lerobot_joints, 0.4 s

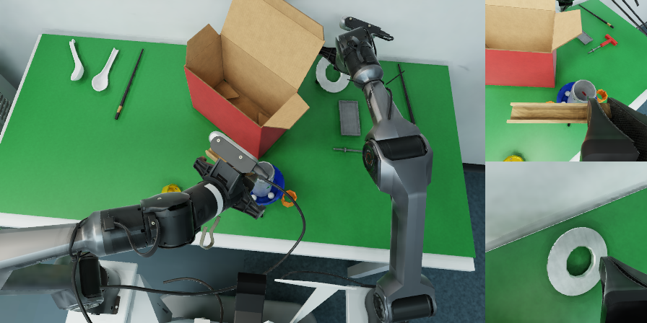R joints 13 139 -127 -18 60 41, 572 -233 79, 43 -18 -88, -36 -93 1, 0. L joints -70 74 -55 39 39 -58, 200 1 229, 56 -47 -68, -61 -79 5, 14. Camera -30 1 861, 38 2 -93, 7 -100 0
{"right_j1.pos": 13.5, "right_j2.pos": 139.5, "right_j3.pos": -127.2, "right_j4.pos": -17.9, "right_j5.pos": 59.9, "right_j6.pos": 40.7, "right_grip.pos": 0, "left_j1.pos": -70.5, "left_j2.pos": 74.1, "left_j3.pos": -55.4, "left_j4.pos": 38.9, "left_j5.pos": 39.0, "left_j6.pos": -58.2, "left_grip.pos": 14}

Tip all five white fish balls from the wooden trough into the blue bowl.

{"right_j1.pos": 13.2, "right_j2.pos": 138.6, "right_j3.pos": -128.3, "right_j4.pos": -17.0, "right_j5.pos": 61.3, "right_j6.pos": 39.9, "right_grip.pos": 0, "left_j1.pos": -61.5, "left_j2.pos": 69.3, "left_j3.pos": -47.1, "left_j4.pos": 36.5, "left_j5.pos": 33.1, "left_j6.pos": -53.5, "left_grip.pos": 0}
